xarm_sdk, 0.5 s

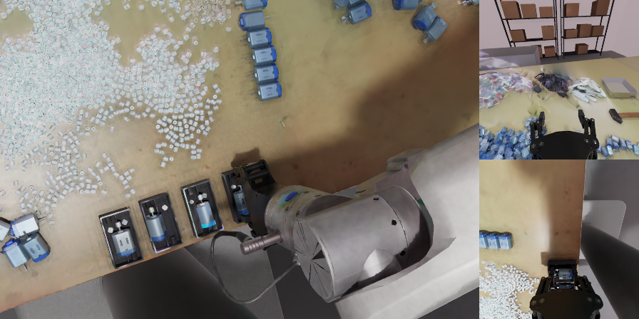R 188 -87 30, -1 0 -100, -100 1 1, 35. L 570 232 254, 96 -13 -26, -14 -99 -1, 70. Camera 346 94 694, -16 -26 -95, -27 -91 30
right.set_servo_cartesian([187.9, -86.7, 29.9, 179.4, 0.0, -90.7])
right.set_gripper_position(430)
left.set_servo_cartesian([569.5, 231.6, 253.6, -177.4, -75.0, -10.4])
left.set_gripper_position(850)

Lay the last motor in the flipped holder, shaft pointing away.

right.set_servo_cartesian([190.7, -88.4, 29.3, 179.7, -0.2, -90.7])
right.set_gripper_position(596)
